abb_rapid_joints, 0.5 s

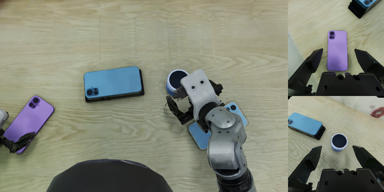R joints -27 -17 7 -42 -15 87 44, 293 -110 83, 64 36 -68, 51 -86 3, 81. L joints 10 51 32 -18 -10 45 -63, 210 290 53, 51 -35 -78, -56 -83 1, 82. Camera 111 -15 705, 26 0 -97, 1 -100 0
T_ROB_R: MoveAbsJ [-26.9,-17.1,6.6,-41.9,-15.4,86.9,43.7], vmax, fine, tool0;
T_ROB_R: g_MoveTo 80.9;
T_ROB_L: MoveAbsJ [9.6,50.7,31.8,-18.2,-10.4,45.0,-63.4], vmax, fine, tool0;
T_ROB_L: g_MoveTo 81.8;

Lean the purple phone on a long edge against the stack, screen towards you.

T_ROB_R: MoveAbsJ [-19.5,-29.3,15.8,-41.6,-11.1,47.3,50.8], vmax, fine, tool0;
T_ROB_R: g_MoveTo 34.1;
